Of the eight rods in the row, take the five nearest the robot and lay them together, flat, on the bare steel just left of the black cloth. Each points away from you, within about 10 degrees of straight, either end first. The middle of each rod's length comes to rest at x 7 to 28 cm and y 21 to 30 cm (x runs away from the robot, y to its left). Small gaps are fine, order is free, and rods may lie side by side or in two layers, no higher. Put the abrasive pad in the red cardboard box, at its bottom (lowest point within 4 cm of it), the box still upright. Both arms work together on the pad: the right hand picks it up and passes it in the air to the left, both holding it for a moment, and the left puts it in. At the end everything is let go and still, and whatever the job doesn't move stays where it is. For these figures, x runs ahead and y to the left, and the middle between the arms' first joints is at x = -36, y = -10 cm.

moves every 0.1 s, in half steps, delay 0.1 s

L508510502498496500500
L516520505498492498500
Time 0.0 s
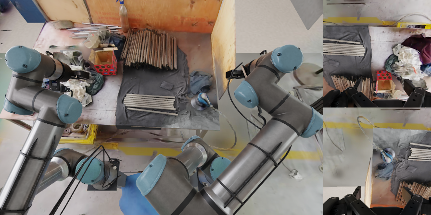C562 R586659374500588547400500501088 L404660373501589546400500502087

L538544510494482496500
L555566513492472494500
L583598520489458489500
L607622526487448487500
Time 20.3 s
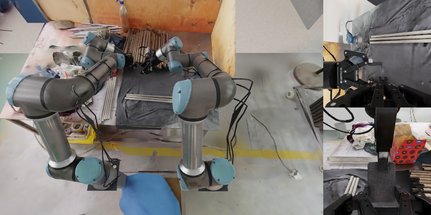C562 R464727442429571500500500600057 L457718442571571500429571500003

R498498502500500500523
R500500500500500500519
R500502498500500500505
hold
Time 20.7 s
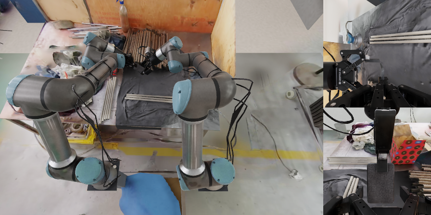C562 R464726442429571500500500600080 L457718442571571500429571499003

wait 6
R506494502
R512490501
R530478502 L494494500
R546468500 L488488501
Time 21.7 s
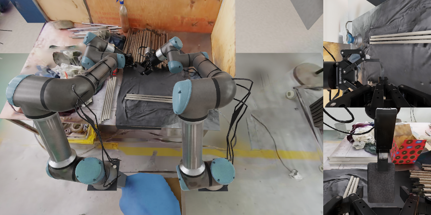C562 R464726441429571500500500600080 L457718442571571500429571499003

R570456496500500500505 L474474505498494502497
R591446491500500500505 L459460512498488504497
R611438484500500500507 L441446523491474510497
R625434481500500500507 L426436532487460513497
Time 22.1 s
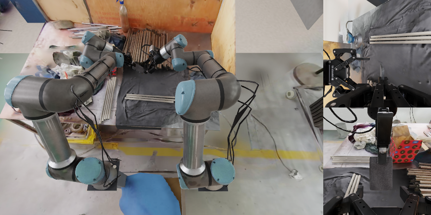C562 R471721441430571500500500600082 L455716442570571501429570497003

R631432477 L414430544481446519497
R631434477 L407426551479434521497
R611444480 L401426557477426525497
R593454483 L399426559475422525497
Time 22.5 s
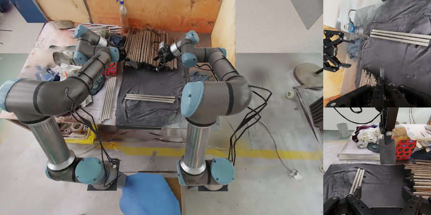C562 R486714439430571500500500600087 L445709447564576509427564478003

R563468487 L395436561473420527497
R538480492 L393444560473418527497
R522488495 L391460558473418527497
R512494499 L389474558473418527496
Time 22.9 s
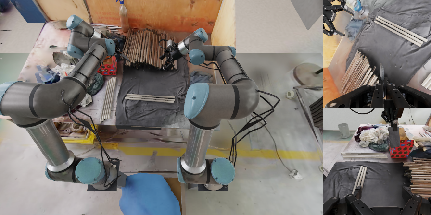C562 R495709437429571500500500600087 L433701454550584519432552448004

R506498498 L387484556475418527496
L385494556473418527496
L385500556473418527496
L385500556473416527496
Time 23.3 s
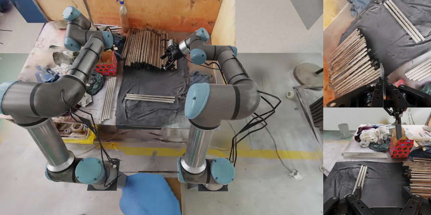C562 R496709437429571500500500600087 L419699461533592523450538422004

L385502554473416527496
L383502554473418527496
L391502550475424525496
L399502547477428523496
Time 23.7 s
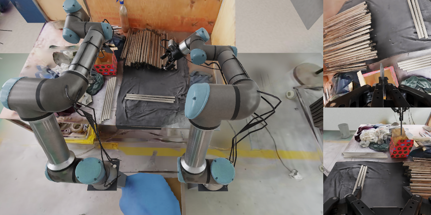C562 R496709437430571500500500600087 L406699467515597520477523406004

L420502536481442519496
L436502529485454515496
L457502518491470510496
L473500511496482506496
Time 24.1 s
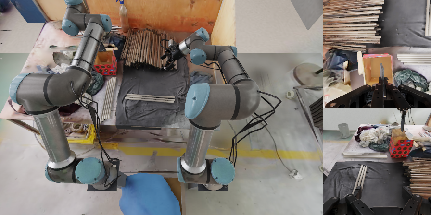C562 R496709437430571500500500600087 L395699472502599514500514401004

L486500505498490504496
L494500504
L496500502
hold
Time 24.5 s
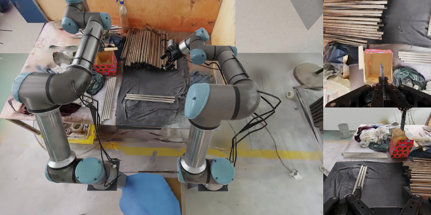C562 R496709437430571500500500600087 L393699473499599512506512401004

hold
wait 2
L502516500
L502532502
L504572502
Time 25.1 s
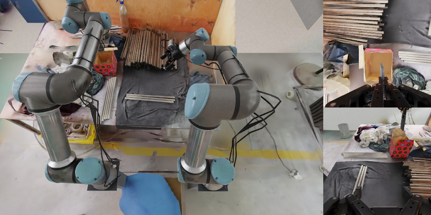C562 R496709437430571500500500600087 L393700473499599512506512401004

L504608504500498500496
L504640504
L504660504
L502670502
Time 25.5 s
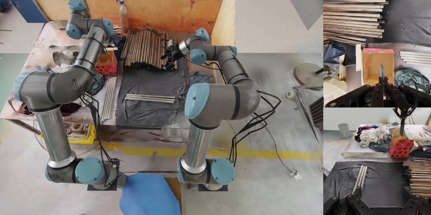C562 R496709437430571500500500600087 L393711474499599512507512401004

L502672500
L502660498
L500648498
L500622498
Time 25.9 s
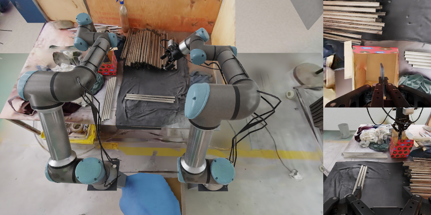C562 R496709437430571500500500600087 L393731474499599512507512401004

L500598498
L500572498
L500550498
L500532498
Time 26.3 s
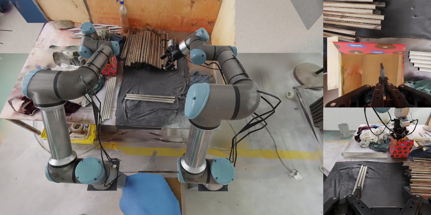C562 R496709437430571500500500600087 L393743474499599512507512401004

L500520498
L500510498500500500514
L500506498500500500513
L500504500500500500513
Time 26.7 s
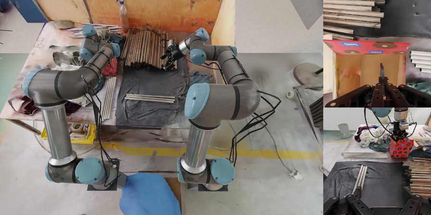C562 R496709437430571500500500600087 L393746474499599512507512401004

L500502500500500500513
hold
hold
hold
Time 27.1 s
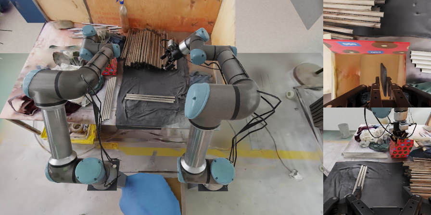C562 R496709437430571500500500600087 L393747474499599512507512401017

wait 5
L500484500
L500470500
L500434500500500500511
L500400502500500500511
L500372500500500500533
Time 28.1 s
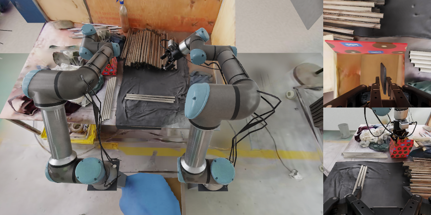C562 R496709437430571500500500600087 L393744474499599512507512401017

L500352500500500498533
L500346500500500498535
L500344500500500498534
L500366500500500500521
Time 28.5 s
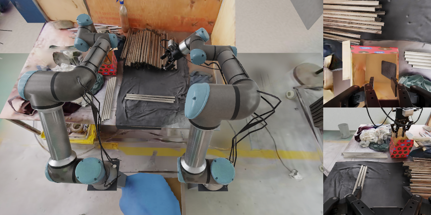C562 R496709437429571500500500600087 L393728474499599512507512401045

L500388500502500500511
L500424498
L500452498
L500472500
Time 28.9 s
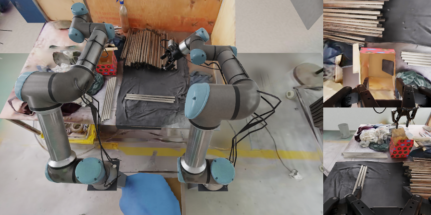C562 R496709437429571500500500600087 L393714474499599512507512401061

L500484500
L500490500
L500494500
hold
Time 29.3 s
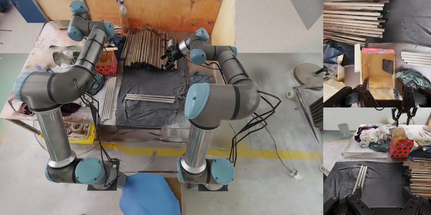C562 R496709437429571500500500600087 L393712474499599512507512401061

hold
hold
hold
hold
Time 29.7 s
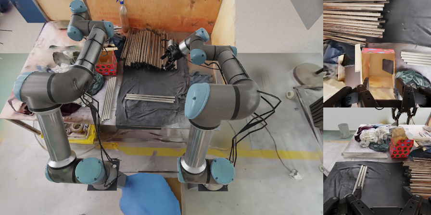C562 R496709437429571500500500600087 L393711474499599513507513401061

hold
hold
hold
hold
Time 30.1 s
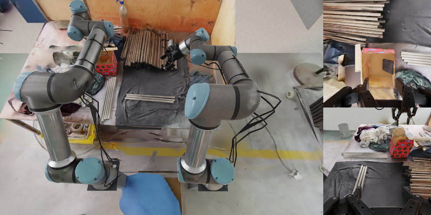C562 R496709437430571500500500600087 L393711474499599513507513401061

hold
hold
hold
hold
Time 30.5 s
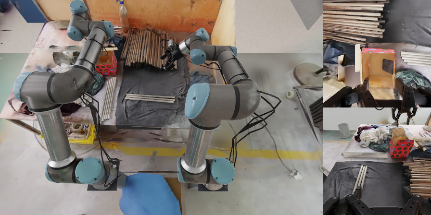C562 R496709437429571500500500600087 L393711474499599513507513401061

hold
hold
hold
hold
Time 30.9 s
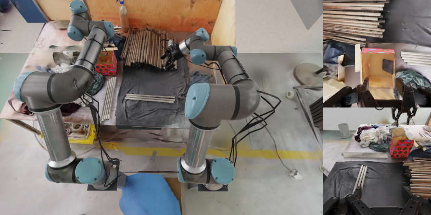C562 R496709437430571500500500600087 L393711474499599513507513401061

done
